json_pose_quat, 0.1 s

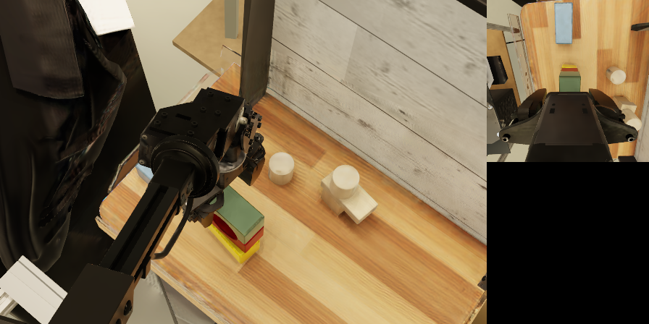R 247 91 113, -1 1 -100, 100 -8 -1, 51. Camera 58 -83 770, 32 25 -91, 62 -78 0
{"arm": {"position": [0.247, 0.091, 0.113], "rotation": [0.007, -0.735, -0.678, 0.002], "gripper": 0.051}}

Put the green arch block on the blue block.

{"arm": {"position": [0.249, 0.084, 0.107], "rotation": [0.000, -0.733, -0.680, 0.008]}}
